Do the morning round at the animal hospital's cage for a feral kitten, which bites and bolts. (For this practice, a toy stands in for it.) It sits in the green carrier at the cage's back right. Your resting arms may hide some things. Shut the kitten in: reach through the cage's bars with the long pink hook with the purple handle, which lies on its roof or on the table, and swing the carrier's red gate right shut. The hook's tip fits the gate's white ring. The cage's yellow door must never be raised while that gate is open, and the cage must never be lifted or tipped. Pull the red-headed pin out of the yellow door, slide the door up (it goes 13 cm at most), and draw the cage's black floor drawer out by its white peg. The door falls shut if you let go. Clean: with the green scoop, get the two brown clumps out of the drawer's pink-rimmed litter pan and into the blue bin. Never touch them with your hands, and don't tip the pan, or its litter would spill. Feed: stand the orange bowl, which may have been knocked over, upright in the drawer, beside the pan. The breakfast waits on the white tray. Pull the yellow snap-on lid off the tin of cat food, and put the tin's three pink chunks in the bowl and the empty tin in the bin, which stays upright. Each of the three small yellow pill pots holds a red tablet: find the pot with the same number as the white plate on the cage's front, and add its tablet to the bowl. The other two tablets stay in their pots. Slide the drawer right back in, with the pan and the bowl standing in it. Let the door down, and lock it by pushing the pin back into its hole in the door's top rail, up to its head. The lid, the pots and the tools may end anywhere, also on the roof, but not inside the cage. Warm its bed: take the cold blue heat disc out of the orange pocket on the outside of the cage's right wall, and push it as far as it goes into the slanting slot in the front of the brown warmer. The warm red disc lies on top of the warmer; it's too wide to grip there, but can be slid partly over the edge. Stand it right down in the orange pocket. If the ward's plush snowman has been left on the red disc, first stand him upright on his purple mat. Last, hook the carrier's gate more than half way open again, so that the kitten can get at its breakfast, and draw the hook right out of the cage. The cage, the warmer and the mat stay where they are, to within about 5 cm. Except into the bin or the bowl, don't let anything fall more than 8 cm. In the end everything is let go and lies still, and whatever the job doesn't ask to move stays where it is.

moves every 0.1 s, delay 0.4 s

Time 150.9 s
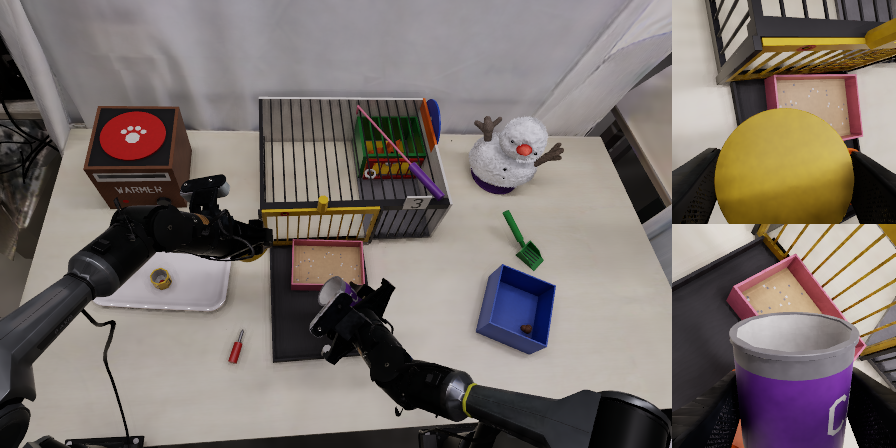C560 R523691313477568569558452566058 L479675333544582536590458488070

R537522492499503482490 L471537513504504512490
R529517494499502486490 L478529509503503509490
R521512497500500486490 L477529508503503509490
R514508500501497486490 L474531508503503510490
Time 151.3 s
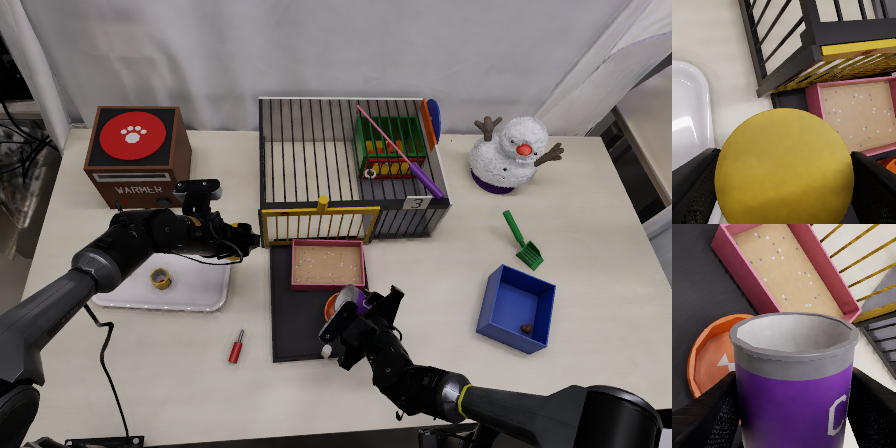C560 R531697312488571569553445565058 L471683337537585539593468482070

R512507501502495484490 L469537510503504512490
R510505501501497487490 L476530507502503509490
R508504502502496487490 L476529505502503509490
R506503503502495486490 L474531505503503510490
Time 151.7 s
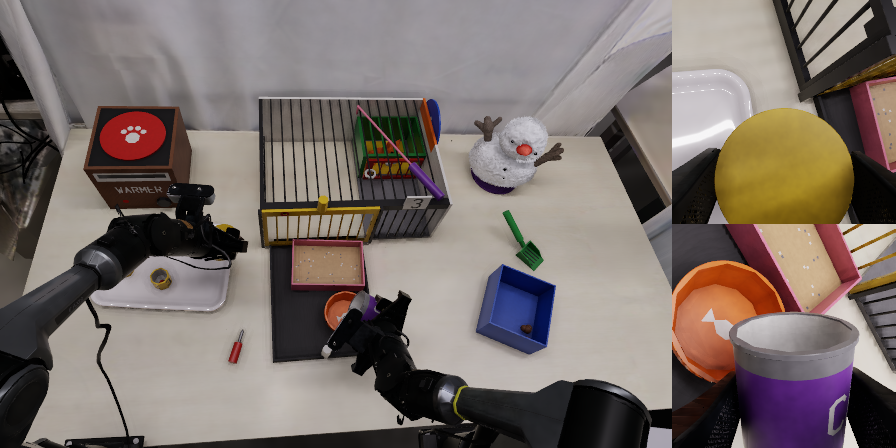C560 R537700311497572569545439565058 L464691340530586541595478477070

R505502504502495485490 L469536506503504512490
R504501504502496488490 L476529504501503509490
R504502504502495486490 L483532502501502506490
R504503504502495485490 L489534500500501504490
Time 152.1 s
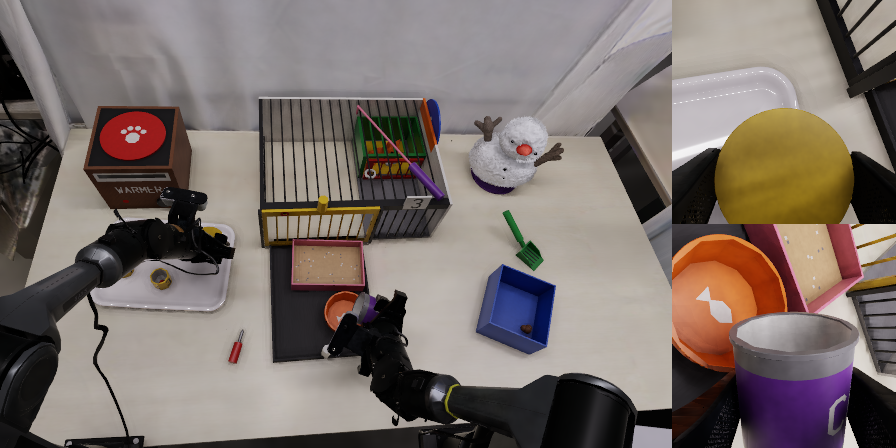C560 R538702312502571571532433567058 L456699342522588542596489473070

R504502504502495485490 L491534499500500503490
R503500504503493483490 L495529497
R503499505503492481490 L498524497
R502497505504490478490 L498517497
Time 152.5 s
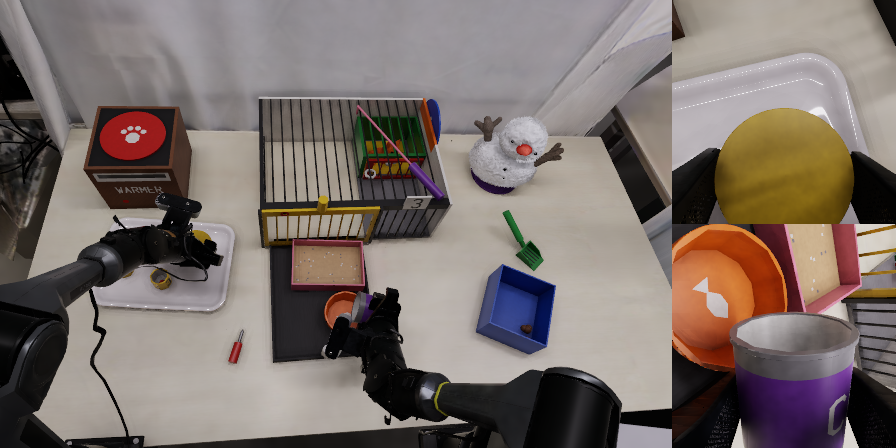C560 R538702313506569572519428567058 L449708344516588544595498469070

R502496505504490477490 L499512496
R502496505504490476490 L499509496498500501519
R502496505504490477490 L499508495498499501519
R501497504504491476490 L499508495498499501513
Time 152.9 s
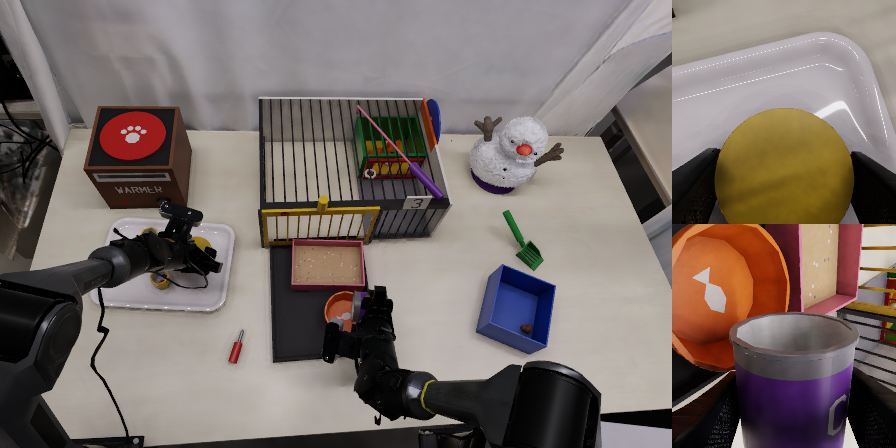C560 R537702315509565575499424566058 L448715345515588544595500468070

R500497503504491476490 L499508495
R499497503503491476490 L499507496
R499497503503491476490 L500505496
R499497502503491476490 L500502498
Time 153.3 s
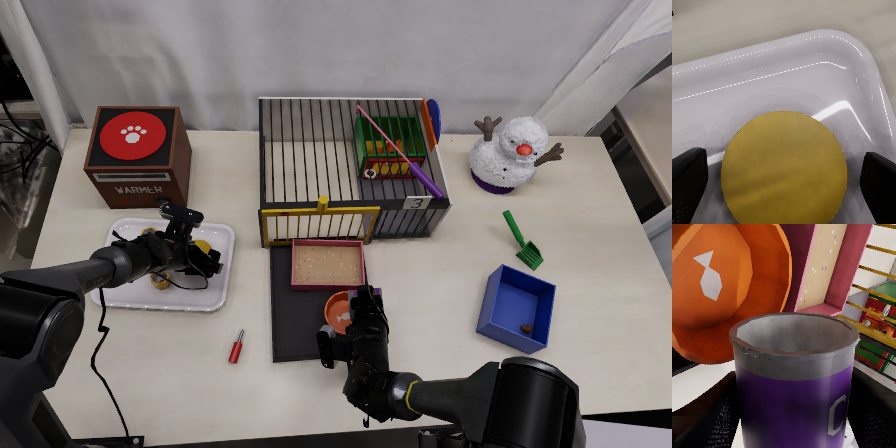C560 R535700316513559580473425560058 L447716345515588545595501468087

R499498502503492476490 L501501499
R501499501503495483490
R504499500502498489490
R506499499502501495490
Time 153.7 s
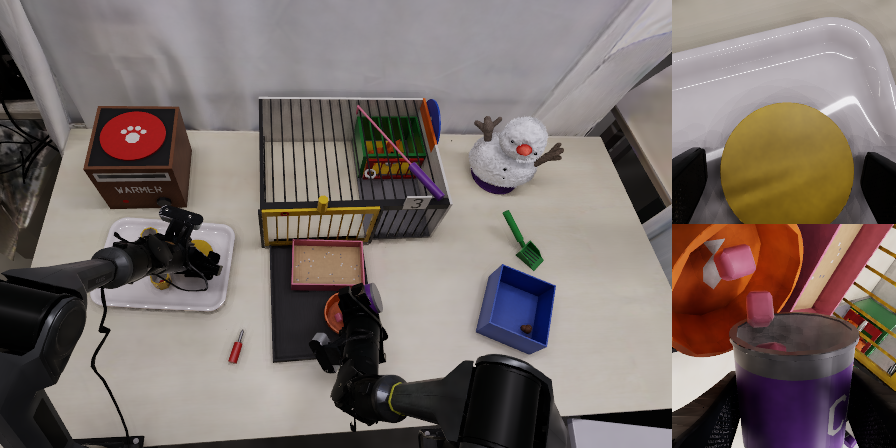C560 R533699317516554583452431554058 L447717344514589544595501469087

R506500499501501496490
R506500499501502497490
R506500500501502497490
R505500500
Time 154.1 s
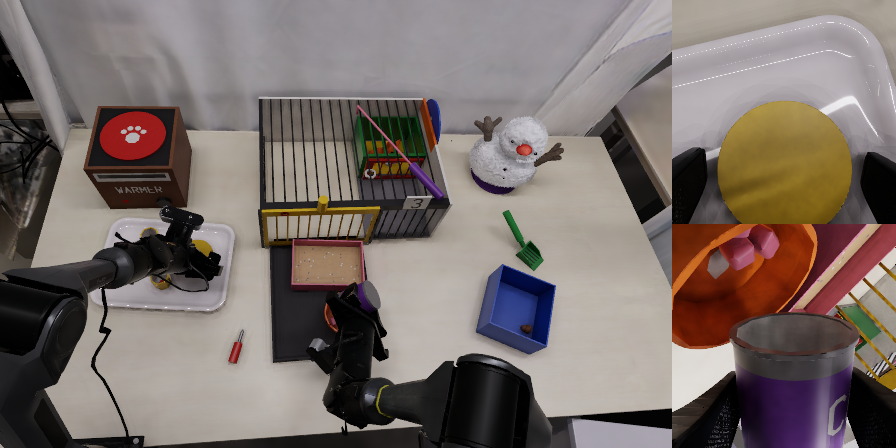C560 R531699318517549586435440547058 L447718344514589543595500469087

R503500500
hold
hold
hold
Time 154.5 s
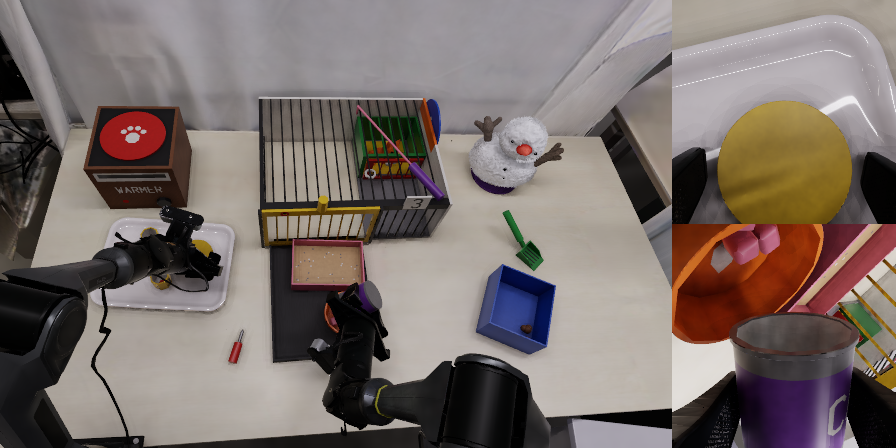C560 R532699318519548586434441547058 L447718344514589543595501469087

hold
R502494501 L497490495
R504487502500501500490 L494480491
R517483507497506499490 L494474488
R529482512494510498490 L495473488
R537484516493513497490 L494476489
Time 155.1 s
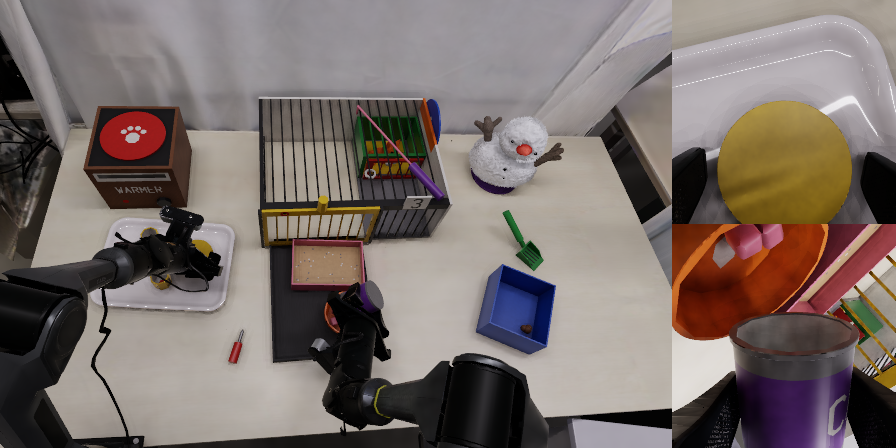C560 R533699318520547586434442548058 L447718344514589543595501469087

R540487515491513498490 L494483491504496499500
R540489513490513499490 L494489494508493498500
R541490512490513501490 L495493496512491498500
R527493508493508501490 L497493500510493498500
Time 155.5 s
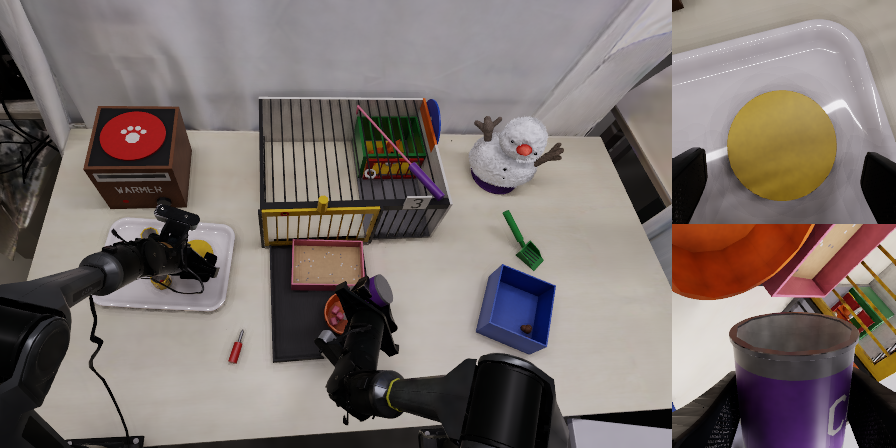C560 R538694320527549583436445554058 L446711340514589544595501468087

R527494506493508502490 L497491501510493498493
R531493506492509503490 L497490499511492498493
R538491507491511503490 L496490497513490497495
R527493505494508502490 L497492498511493497500
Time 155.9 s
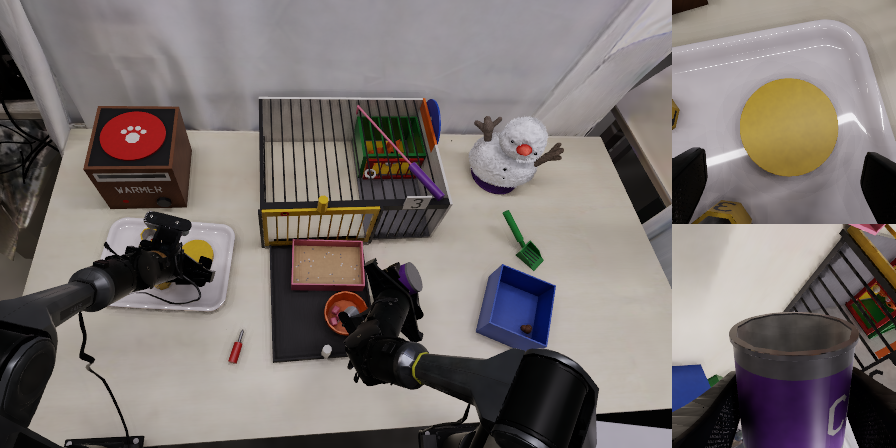C560 R552690325541555572443453568058 L445708337511586550597502475087

R528494504494507503490 L497491498511492497495
R532494503493509504490 L496490496511491498495
R540492503491510505490 L495490493512489498500
R528494503494507504490 L494492496509491498500
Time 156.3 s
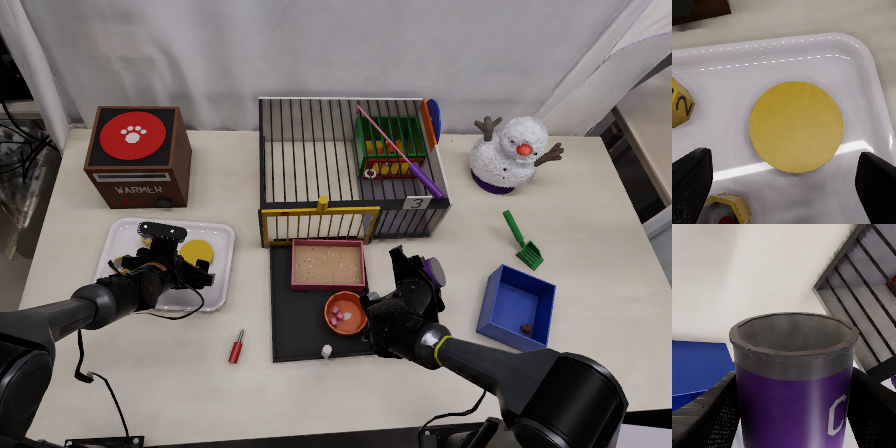C560 R562689327549560563451459577058 L444707336508581558598504482081

R528496501494507505490 L493492495509491498494
R531496500494508506490 L492492493510489498494
R539495500493509507490 L491492489511487498500
R528496501495506505490 L491493493509489498500
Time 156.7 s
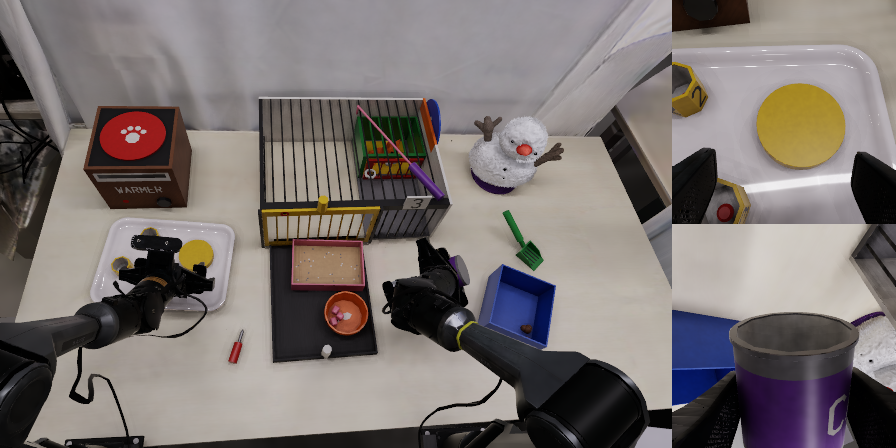C560 R575687327555567550462467586058 L443706334503573568600503493076

R528497500495506506490 L490494492508489498494
R531499498495507507490 L489496491508487499494
R539499497493508508490 L487498487509485499500
R527499499496505506490 L488499491507488500500
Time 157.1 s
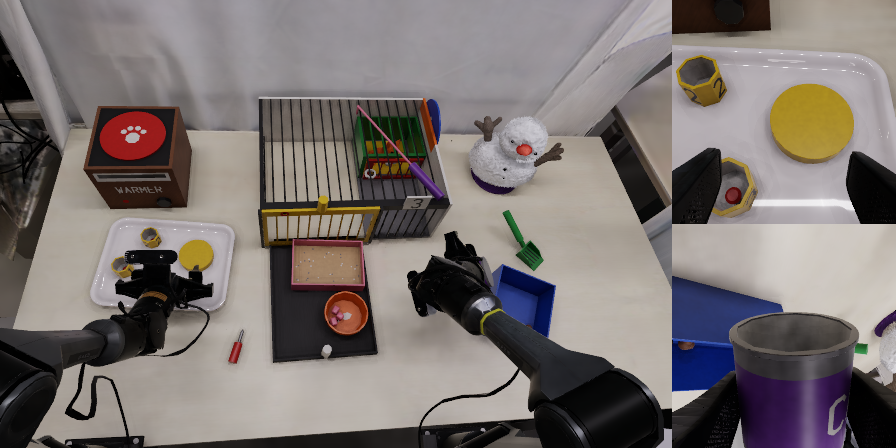C560 R586686326558573537473475593058 L441705330496567574600503503070

R527502498496505506490 L489501491506488500494
R531505496495506508490 L490503490506487501494
R539507494494508509490 L489504488507485501500
R529505497496505507490 L489503490506488501500
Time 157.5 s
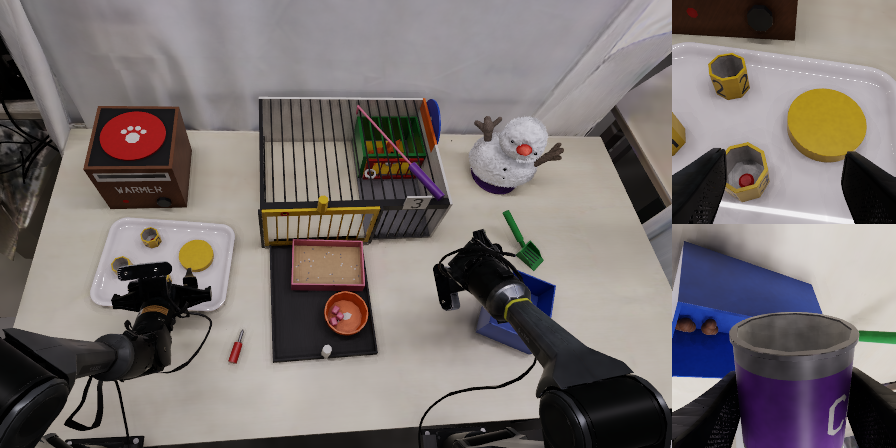C560 R597686325557579524483482597058 L439704327487560579599501515065

R526511497497504507490 L491505490506487501493
R528518496497504508490 L494509489507486502493
R530521495497505508490 L495511489508484502500
R521525500499502505490 L496506494507488501500
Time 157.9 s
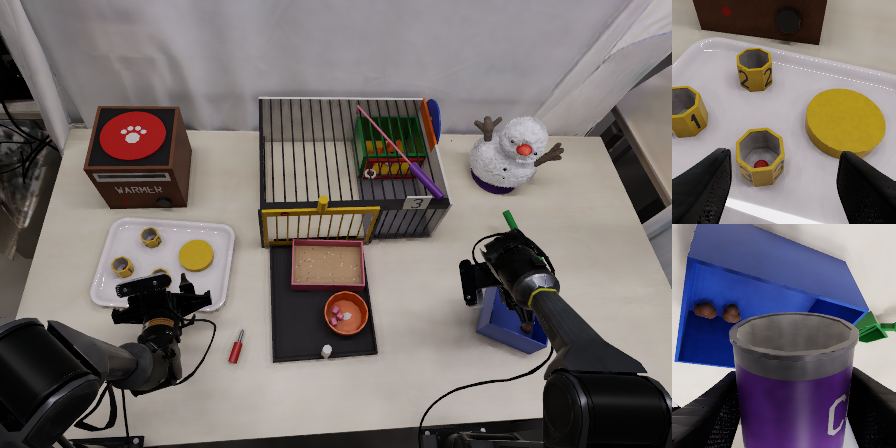C560 R608688322553584512493490599058 L437705324477555581596501527060

R511525504501500503490 L497501498505493500500
R505524506503499501490 L498498500502497500500
R504522504 L499498501
R504516502 L499498501
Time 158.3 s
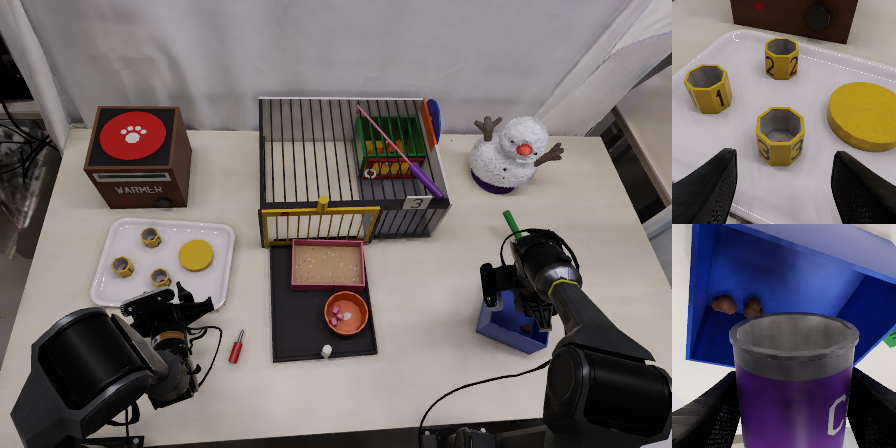C560 R617693318547588502501497600058 L436709320465549580592501539053

R503513502 L500498501
R503511502 L499498501
R503511502 L500498501
R502511502
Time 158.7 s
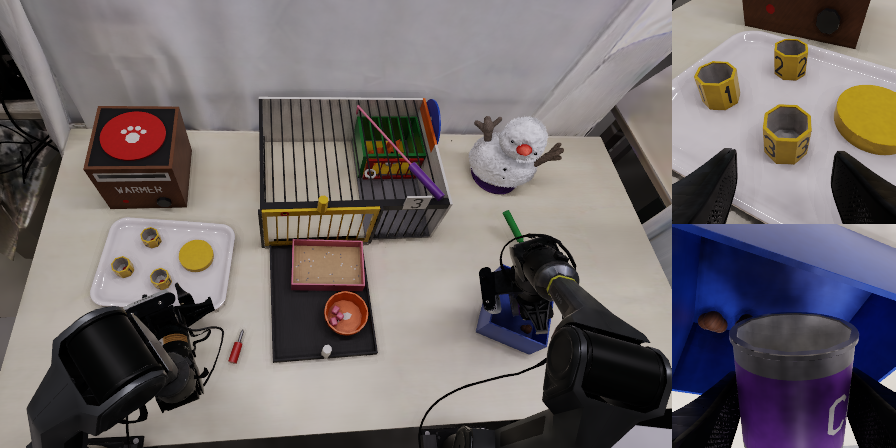C560 R618701320545589503500497600058 L436709320463547580591501542053

R502511502
R502511501
R502509501
R502506502
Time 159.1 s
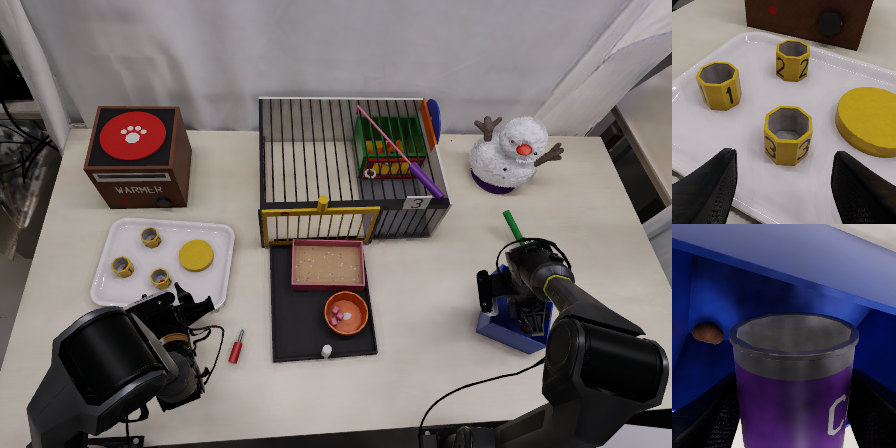C560 R618704320545589503500497600058 L436709320462547580590500543053

R502504502
R502503501501500501517
R502502501501500501517
R502501501502500501515
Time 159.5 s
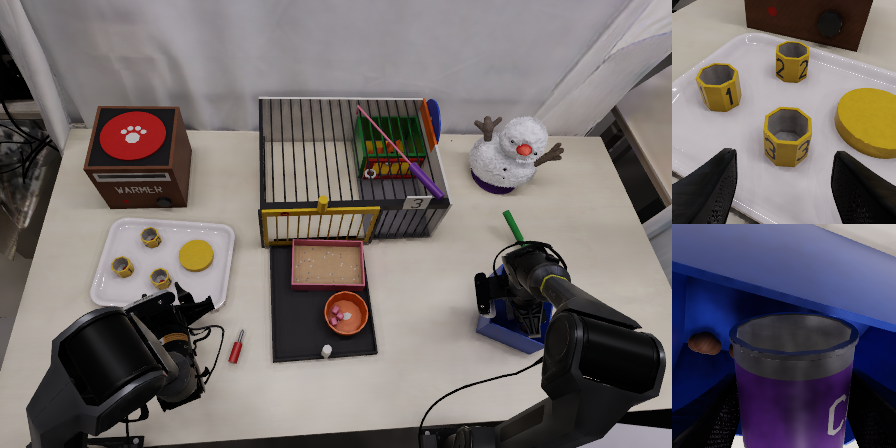C560 R618707320545589503500497600058 L436709320462547580590500543053

R501501502
R501501502
hold
hold
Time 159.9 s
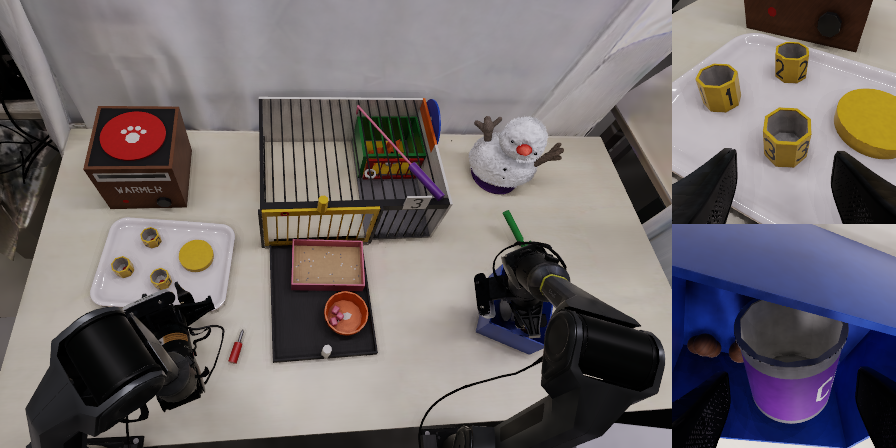C560 R618707320545589502501497600073 L436709320462547580590500543053

hold
hold
hold
hold
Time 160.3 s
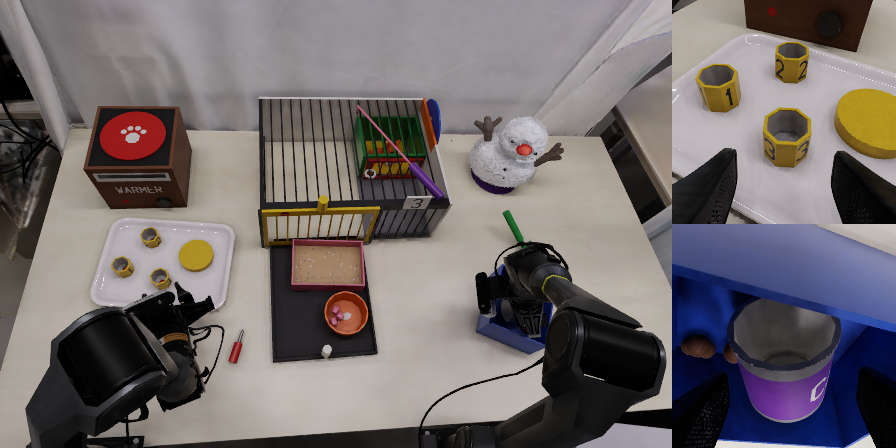C560 R619707320545589504501495600074 L436709320462547580590500543053

hold
R496485500 L496504507
R492470501 L493508514
R492471501 L493508513
R492466502 L494510515
R491463502 L494511516500500500500
R493467502 L494510513
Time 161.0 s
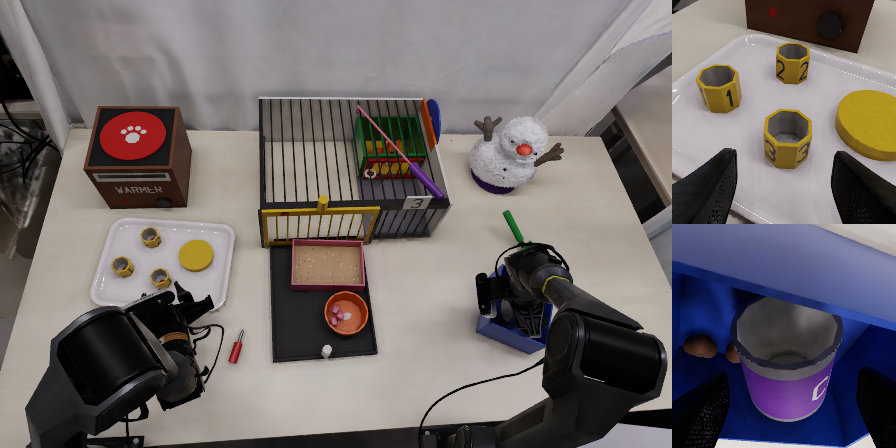C560 R618706320544590504501495600074 L435709321461547580590500544053

R495479501 L496509512
R497490501 L496509511
R498495502 L496509510
R498495503 L496508508
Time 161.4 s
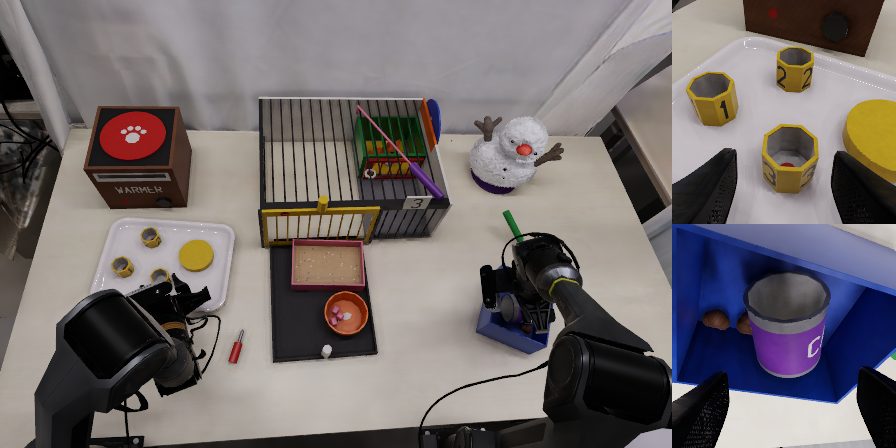C560 R616696319544590504502495600074 L433711326461546580590500544053

R498495503 L498506505
R499496503 L498505503
R499497502 L499505501
L499504500
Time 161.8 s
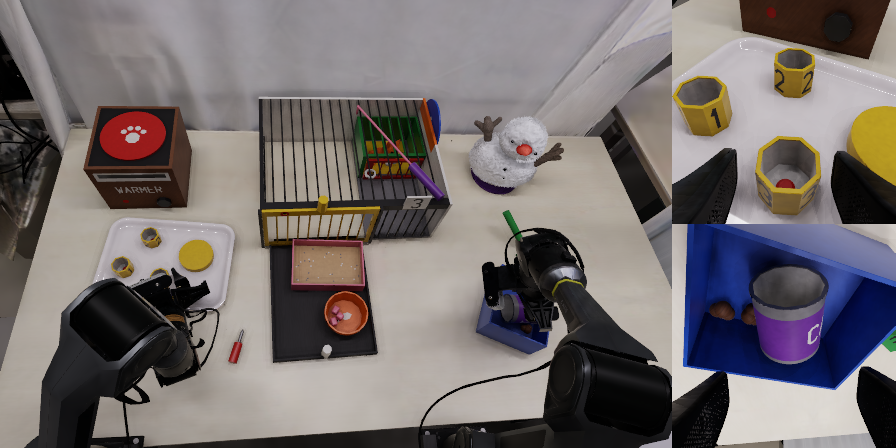C560 R616693319544590503502496600074 L432713329461546580590501544053

L499504500500500499495
L499503500500500499495
L499503500500500499490
L499502500500500500490
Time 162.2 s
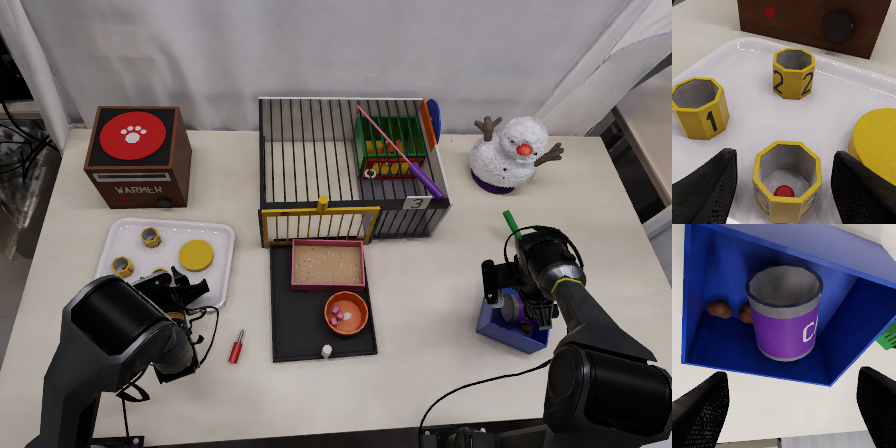C560 R615692320544590504501495600074 L431714330461546580590501543053

L499501499500500500490
L499501499500500500490
L500500499500500500490
L499500499499500500490
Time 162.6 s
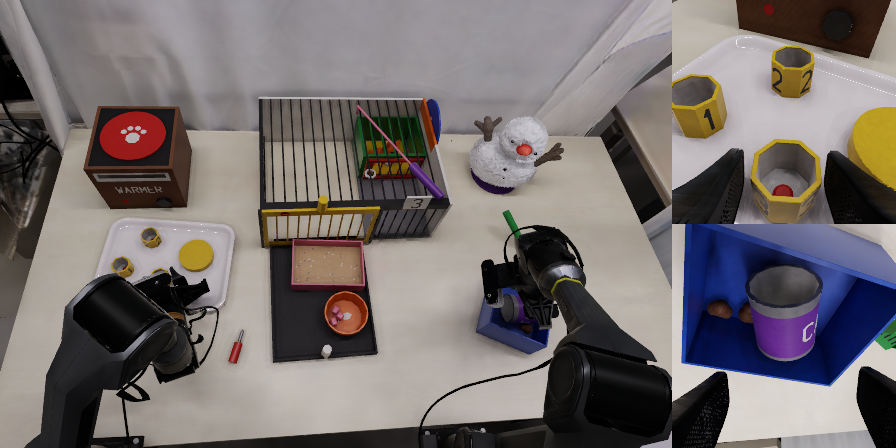C560 R615692320544590504501495600074 L431714330462546580590500543043

L499500499499500501495
L500500499499500501495
L500493500500500500495
L500488500500500500505
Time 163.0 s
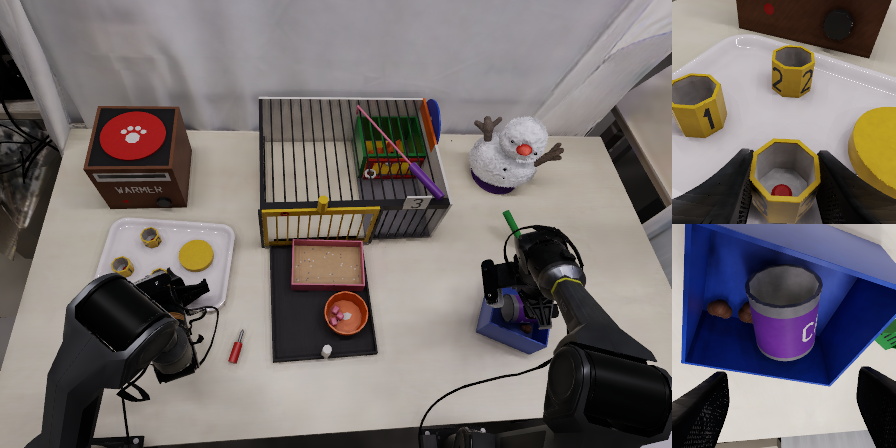C560 R615692320544590504501495600074 L431715330462546580590499543034

L500485500
L499489499
L498491498
L498492498
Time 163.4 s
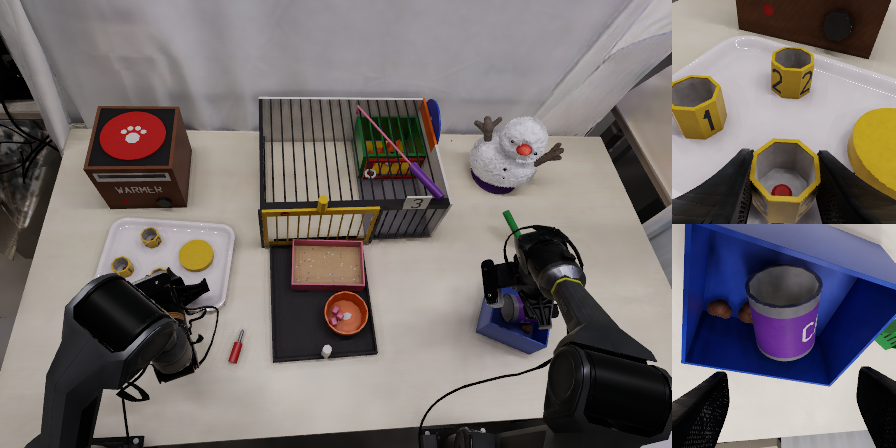C560 R615692320544590504501495600074 L431714331462546580590499543034

L499491498
L498491498
L498491498
L499492498
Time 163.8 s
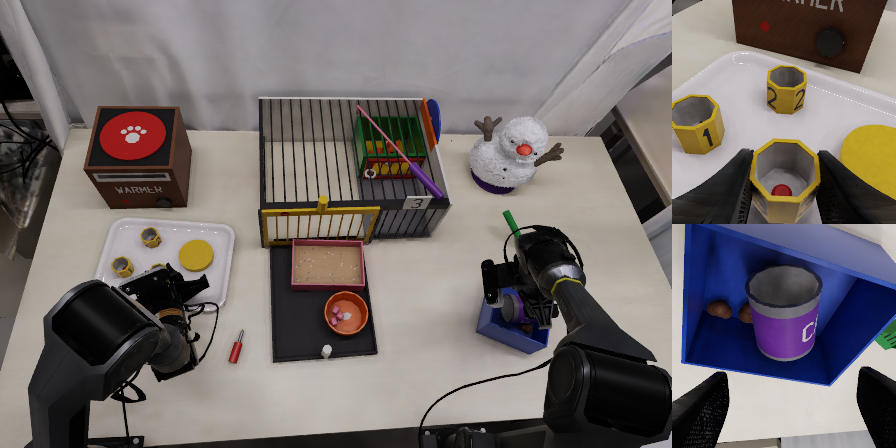C560 R615692320544590504501495600074 L432710331463545581590498543034

L499495498
L499498498
L499499498
hold
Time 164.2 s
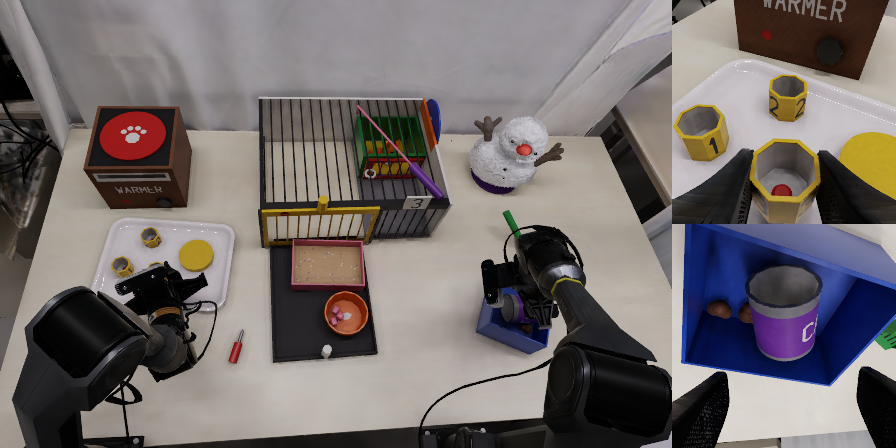C560 R615692320544590504501495600074 L432707331462545581590499543034

hold
hold
hold
hold
hold
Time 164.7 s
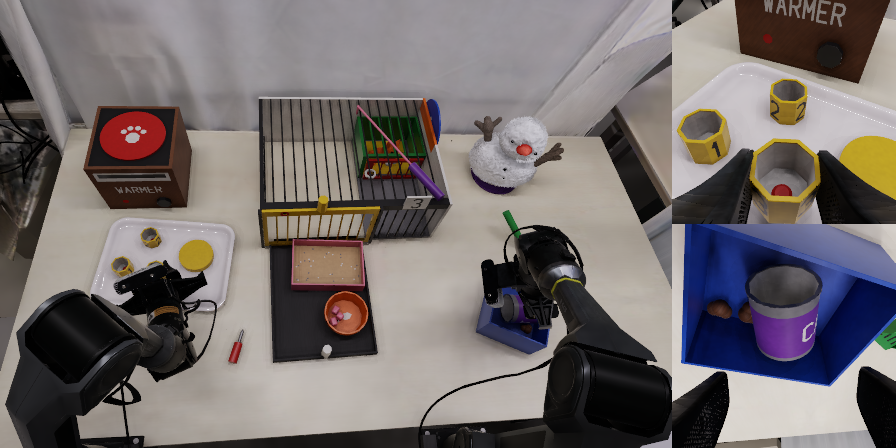C560 R615692320544590504501495600074 L431706331462546580590499543034

hold
hold
L506499502501501498500
L512498503503502495500
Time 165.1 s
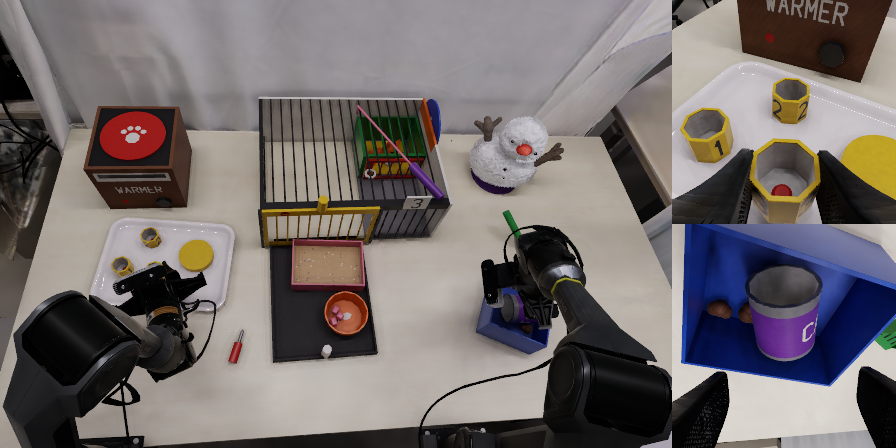C560 R615692320544590504501495600074 L431706330462546580590499543034

L526499504502504490500
L540499505501505485500
L545500505500506484500
L548500504499506483500
L549499502498505483500
L550498501497505483500
L550497500497505483500
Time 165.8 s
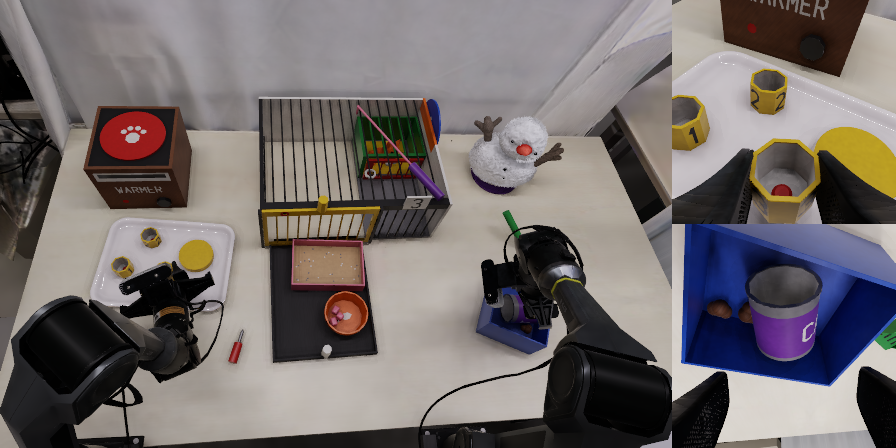C560 R615692320544590504501495600074 L438706331468549581591491541034

L549497498497504484500
L550497497496504483500
L536497498497503488500
L536496497497503488500
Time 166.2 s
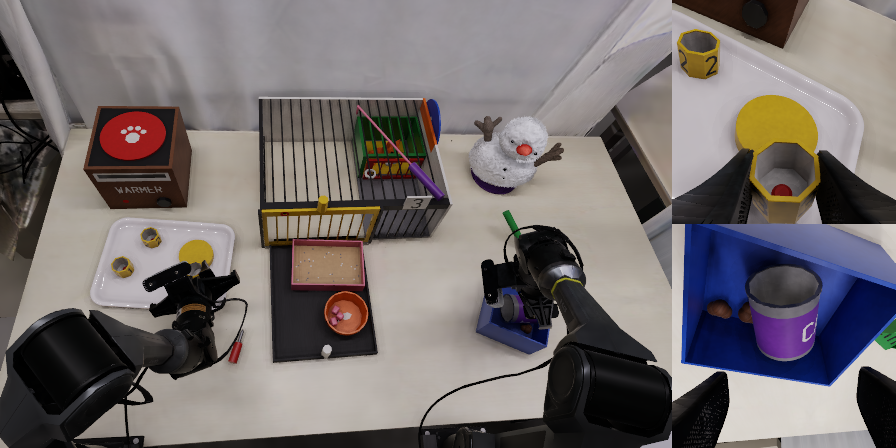C560 R615692320544590504501495600074 L451706332481554582591478536034

L539495496497504487500
L547494494496504485500
L537495496497503488500
L537494494497503488500
